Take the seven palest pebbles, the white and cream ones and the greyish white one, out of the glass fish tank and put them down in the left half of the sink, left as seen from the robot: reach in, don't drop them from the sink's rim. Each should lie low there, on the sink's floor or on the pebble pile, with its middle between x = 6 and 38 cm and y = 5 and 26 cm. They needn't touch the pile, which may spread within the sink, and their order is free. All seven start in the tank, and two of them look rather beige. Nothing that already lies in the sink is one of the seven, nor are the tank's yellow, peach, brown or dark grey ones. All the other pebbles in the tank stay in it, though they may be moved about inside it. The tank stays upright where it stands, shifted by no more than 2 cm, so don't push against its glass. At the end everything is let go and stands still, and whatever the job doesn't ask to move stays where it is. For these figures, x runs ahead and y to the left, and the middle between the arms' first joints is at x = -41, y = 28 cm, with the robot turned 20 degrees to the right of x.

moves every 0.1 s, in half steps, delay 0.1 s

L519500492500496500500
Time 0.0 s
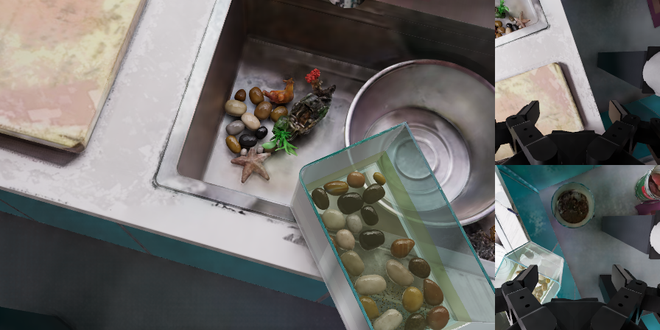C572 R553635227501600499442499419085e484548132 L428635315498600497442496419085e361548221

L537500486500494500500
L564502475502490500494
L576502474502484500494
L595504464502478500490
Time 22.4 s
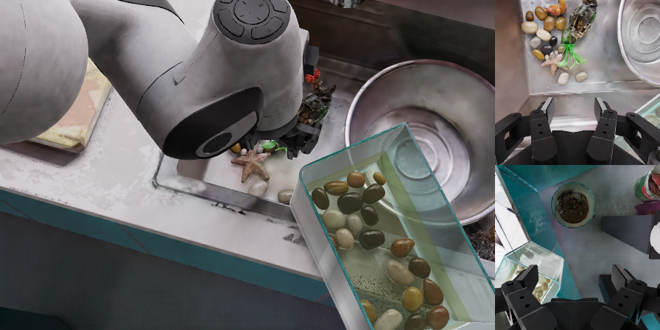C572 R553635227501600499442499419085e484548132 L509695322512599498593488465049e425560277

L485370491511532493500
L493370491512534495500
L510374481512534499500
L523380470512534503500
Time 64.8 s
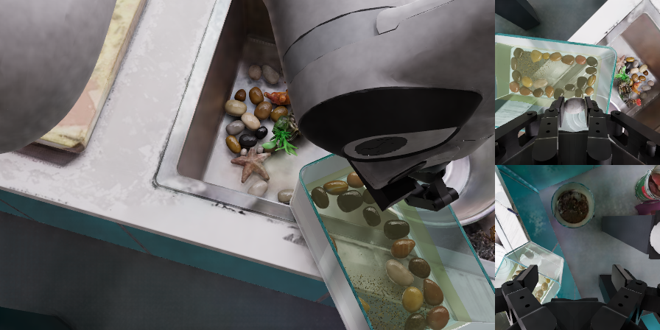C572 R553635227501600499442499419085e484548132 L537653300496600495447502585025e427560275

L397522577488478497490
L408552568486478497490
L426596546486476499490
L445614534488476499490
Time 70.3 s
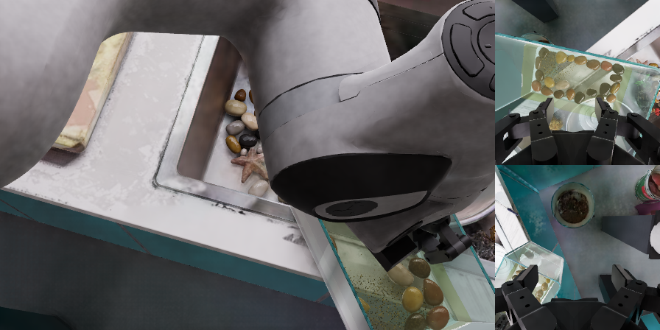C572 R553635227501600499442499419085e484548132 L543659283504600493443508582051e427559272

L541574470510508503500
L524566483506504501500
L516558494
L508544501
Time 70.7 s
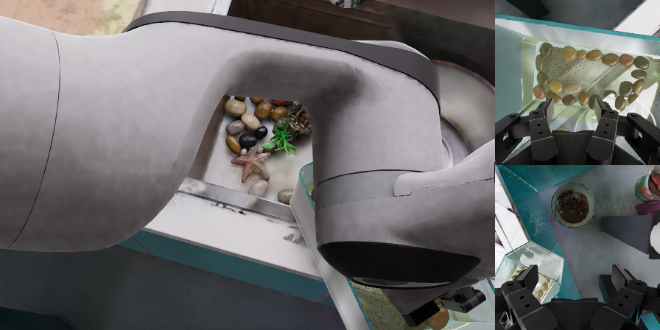C572 R553635227501600499442499419085e484548132 L550676277502600500448501585051e438568272

L504534502
L504514500
hold
hold
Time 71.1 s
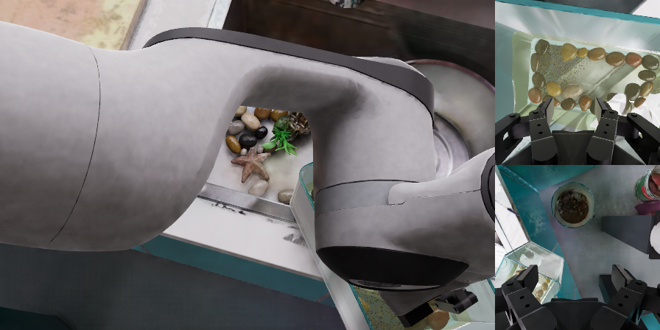C572 R553635227501600499442499419085e484548132 L550680277502600500448501585051e440570273

hold
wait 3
L500518502502504500500
L502536504
L506552503502504500500
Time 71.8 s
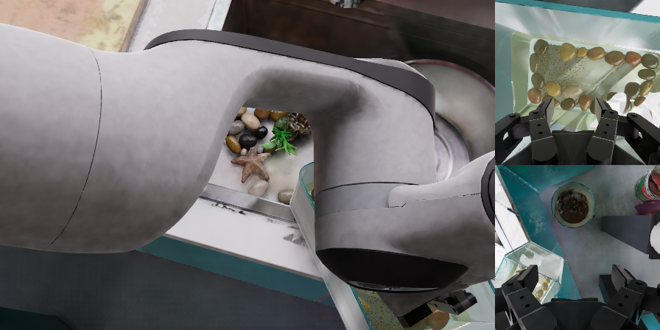C572 R553635227501600499442499419085e484548132 L550682277502600501449500586051e440571273

L511554505
L511550505502504500500
L508552503
L504544504
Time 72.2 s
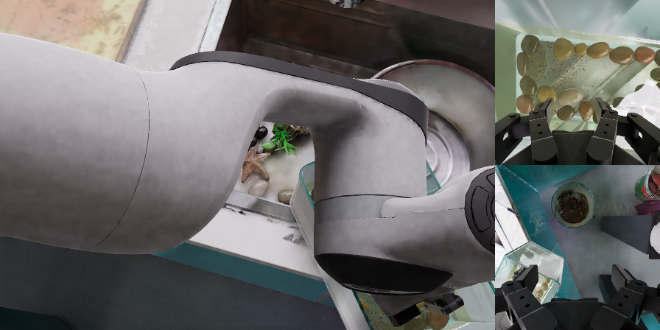C572 R553635227501600499442499419085e484548132 L551693278501600502451499587051e444576274

L504532504
L504518504
L504516502
L498514504
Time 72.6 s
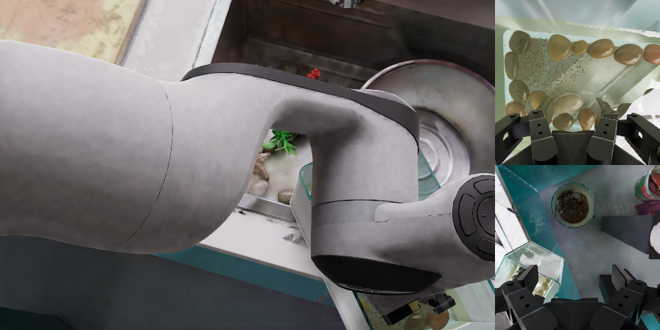C572 R553635227501600499442499419085e484548132 L551699279501600502451499587051e446580275

L493508511502500500500
L491502513
L489500513504500502500
L495500507
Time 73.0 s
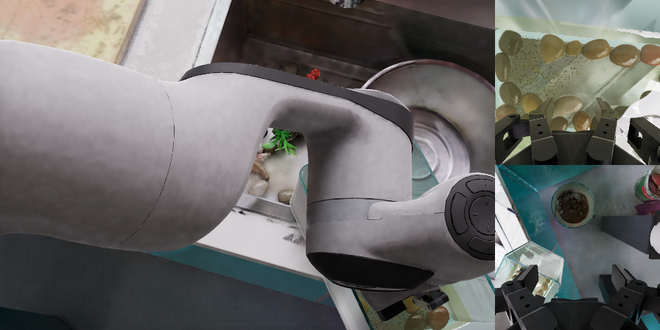C572 R553635227501600499442499419085e484548132 L550701281501600503451498587051e446580275

L500500500
L505502493
L508506495
L504510498
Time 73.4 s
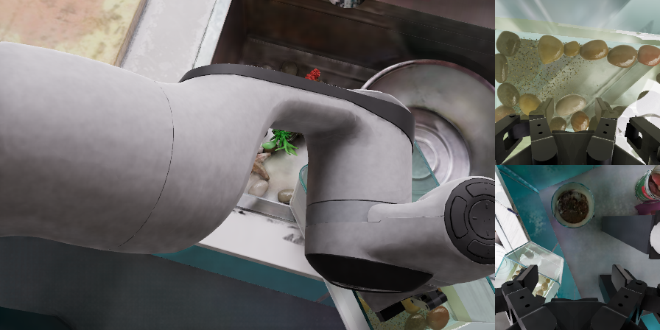C572 R553635227501600499442499419085e484548132 L550701280501600504452497587051e446580275

L502510500
L502504502500500500460
L502502502500500498460
L502502502500500498460
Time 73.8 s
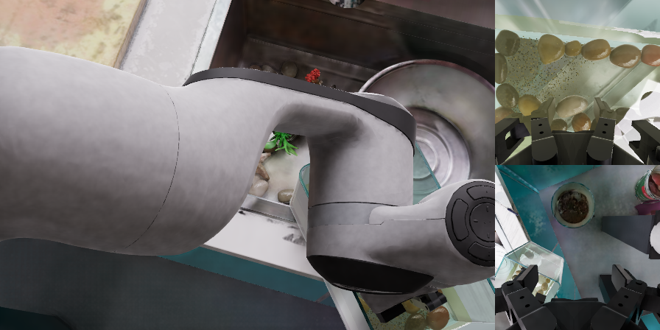C572 R553635227501600499442499419085e484548132 L550702280500600504451496587044e447581275

L500504500500500500461
L500504500500500500463
L500504500500500500463
L500504500500500500463
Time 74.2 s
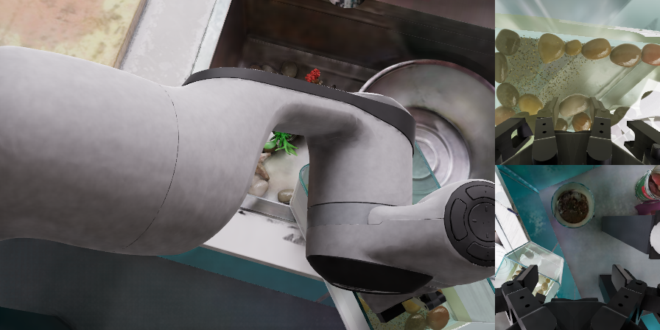C572 R553635227501600499442499419085e484548132 L550702280501600504452497587037e446579274

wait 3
L500488500
L500474500
L498448500
L494430499
L486412503
L483402508
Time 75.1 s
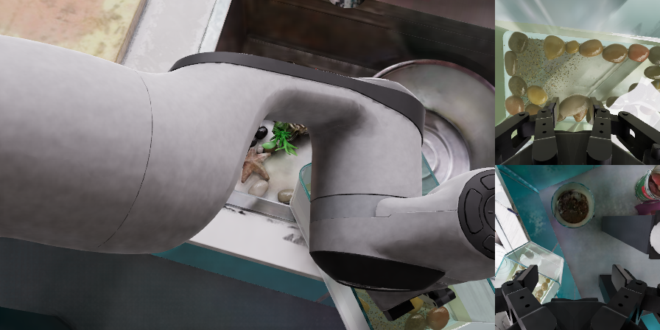C572 R553635227501600499442499419085e484548132 L550691281501600505451496587037e443575274

L474388521496496500490
L465380530494494501490
L452386547490490499490
L445394556488486499490
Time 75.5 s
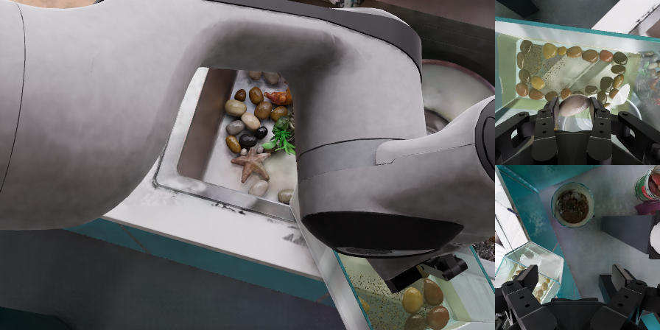C572 R553635227501600499442499419085e484548132 L545668287501600502448498585037e433564273

L433418569488484499490
L427432576486482499490
L420470582484480500490
L416498589484478500490
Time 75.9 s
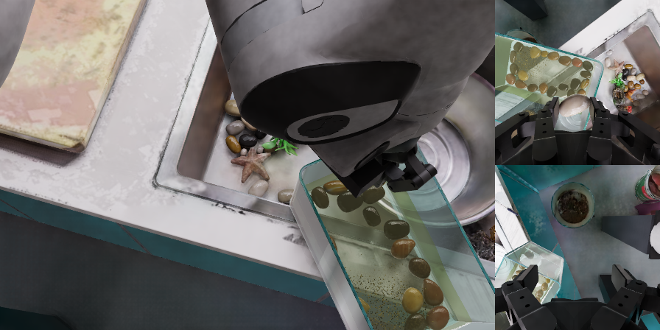C572 R553635227501600499442499419085e484548132 L530652303502600494436506577037e420555274

L421548578486478499490
L432572565486478497490
L450600539486478499490
L463612528486476499490
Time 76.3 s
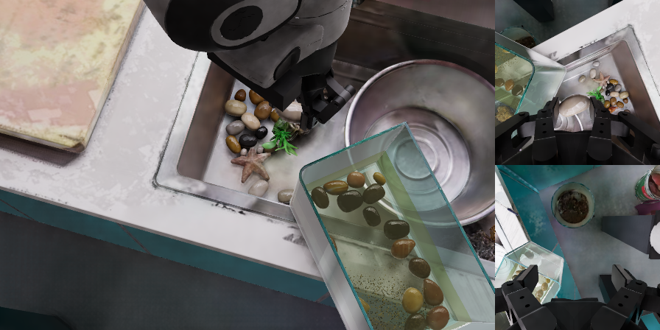C572 R553635227501600499442499419085e484548132 L514663320503599483423513563037e415554279

L477622512486476501490
L481624506488478501490
L488622499488478501490
L491622493488478501490
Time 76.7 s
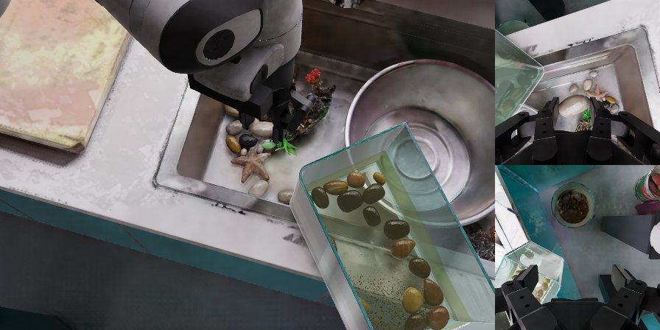C572 R553635227501600499442499419085e484548132 L507690323505596474413517547037e420563289

L493624491490480501490
L495626490492482501490
L499620488494486503490
L503616488494488503490
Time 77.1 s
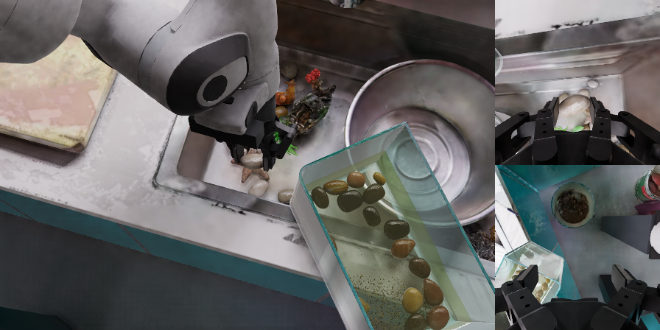C572 R553635227501600499442499419085e484548132 L504718320507594468407518532037e426576299

L507598489496492500490
L505590491
L503570494
L506560495
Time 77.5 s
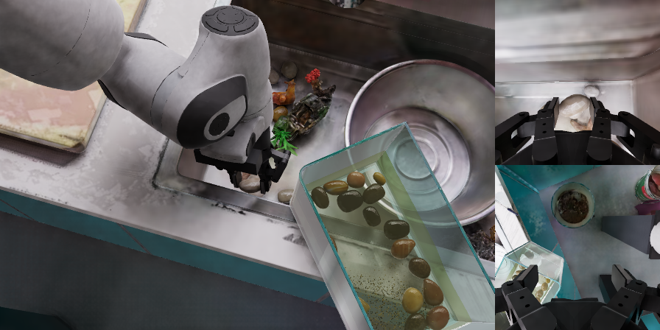C572 R553635227501600499442499419085e484548132 L504740317508593465406518527037e432591305

L508540497
L506528499
L504512500
L504506500
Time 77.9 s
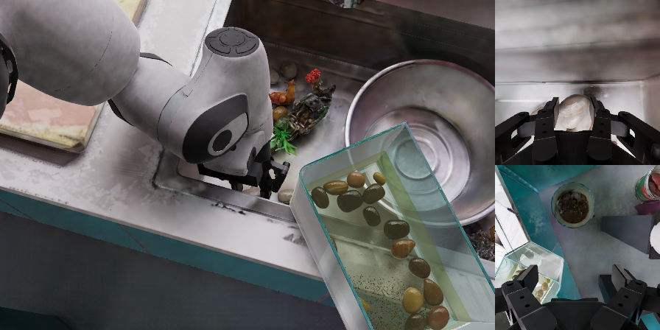C572 R553635227501600499442499419085e484548132 L504749316508594465406518527037e435599306

L504500502500500500514
L504500502500500500509
L502498502500500500509
hold
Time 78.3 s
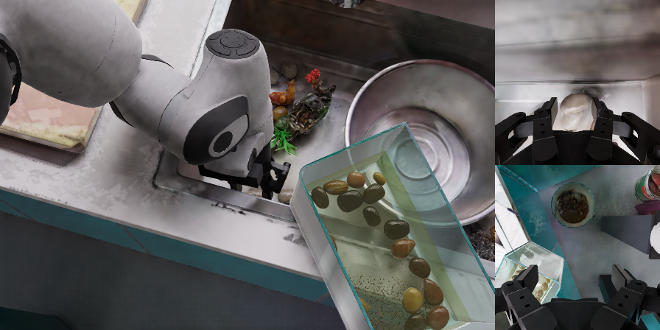C572 R553635227501600499442499419085e484548132 L505749316508594466406518527045e435600306

hold
hold
hold
hold
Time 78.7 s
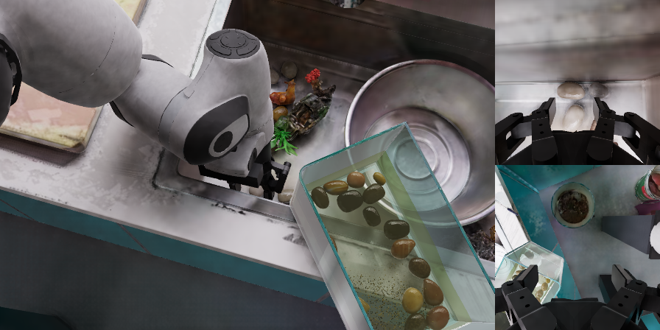C572 R553635227501600499442499419085e484548132 L505749316508594466406518527047e435599306

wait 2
L500482502
L499468506
L497440510
L495428515
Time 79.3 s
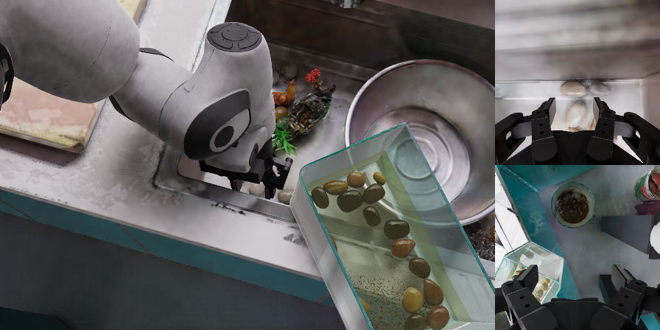C572 R553635227501600499442499419085e484548132 L505744317508594466406518528047e434595305

L498406520502500500500
L501396526
L501388534517500504500
L500390542529500507500
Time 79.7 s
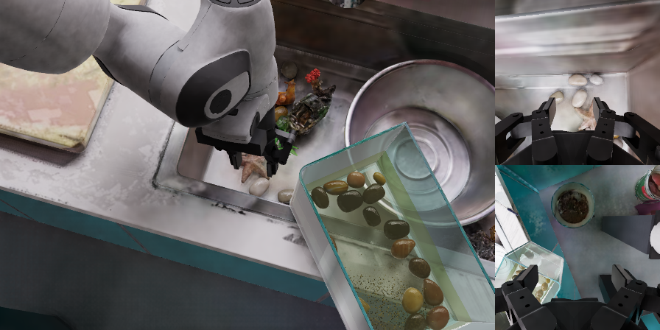C572 R553635227501600499442499419085e484548132 L505724323508595469406517528047e429582301

L502406540535500511500
L506422536533500509500
L502444540527500507500
L502450536521500506500
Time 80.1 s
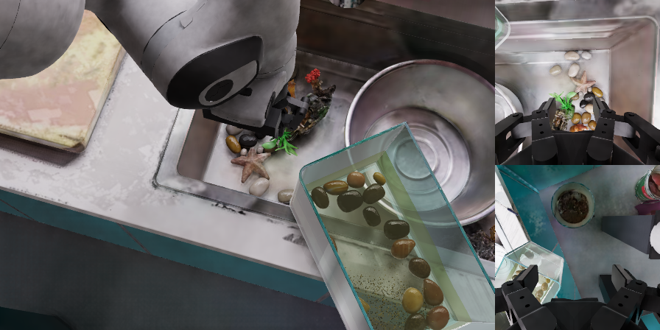C572 R553635227501600499442499419085e484548132 L507702333502600494405504531047e428568289

L501464526513500505500
L502472520508500503500
L501490510
L498500504
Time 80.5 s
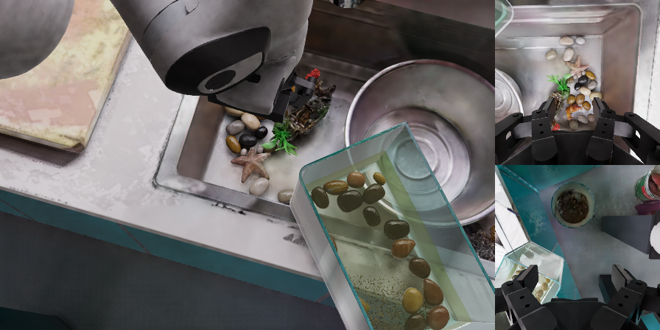C572 R553635227501600499442499419085e484548132 L507696337500600500405500531047e427565285

hold
hold
hold
hold
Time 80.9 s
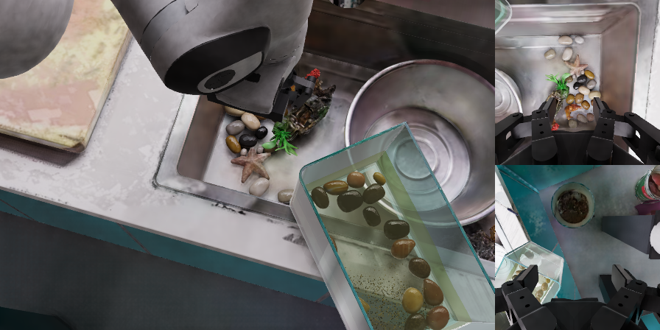C572 R553635227501600499442499419085e484548132 L507696337499600500405499531047e427565285

hold
hold
hold
hold
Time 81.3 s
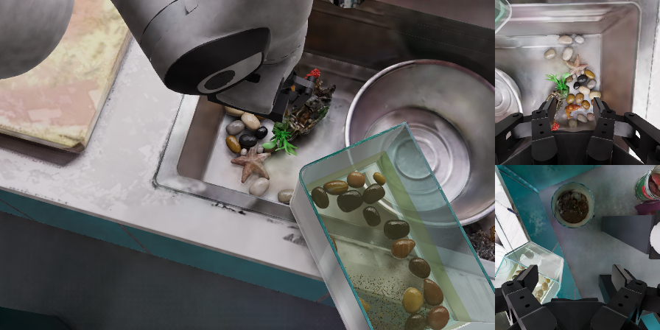C572 R553635227501600499442499419085e484548132 L507696337499600501405499531047e427565285

hold
hold
hold
hold
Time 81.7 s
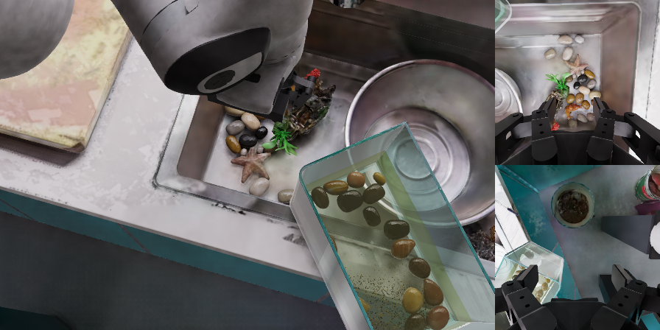C572 R553635227501600499442499419085e484548132 L507696337499600501405499531047e427565285

hold
hold
hold
hold
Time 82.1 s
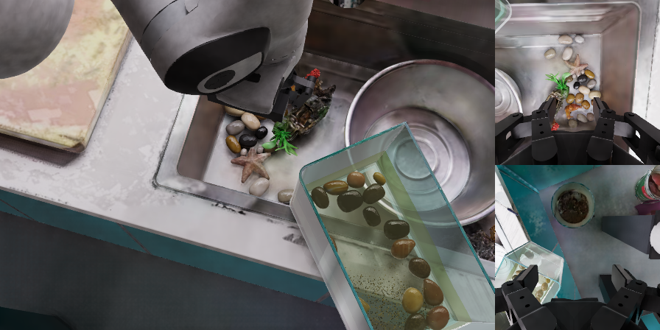C572 R553635227501600499442499419085e484548132 L507696337499600501405499531047e427565285

done
